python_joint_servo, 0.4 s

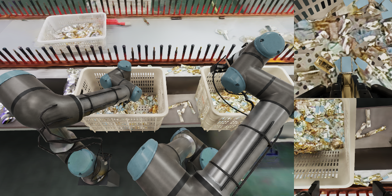R joints 44 -128 111 -95 -71 -40, 366 -371 421, 47 -3 -88, 4 100 -1, 88. L joints 53 -83 118 -112 -90 -5, 406 162 84, -18 14 -97, 54 84 2, 20. Camera -152 -1 977, 56 0 -83, -1 -100 0
right.servo_j([0.767, -2.227, 1.938, -1.655, -1.245, -0.705])
right.gripper.move(0.088)
left.servo_j([0.919, -1.440, 2.057, -1.948, -1.572, -0.082])
left.gripper.move(0.020)

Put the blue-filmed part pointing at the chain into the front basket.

left.servo_j([0.922, -1.431, 2.065, -1.957, -1.577, -0.081])
left.gripper.move(0.044)
